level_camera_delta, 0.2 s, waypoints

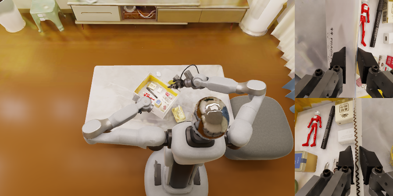R 172 1337 786, -66 71 24, 58 28 76, 12. L -5 1332 640, 6 88 47, 55 -43 72, 18. Camera 1584, 0 89 45, 100 0 0

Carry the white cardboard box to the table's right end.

R523502495501505499488 L514501502500505500482
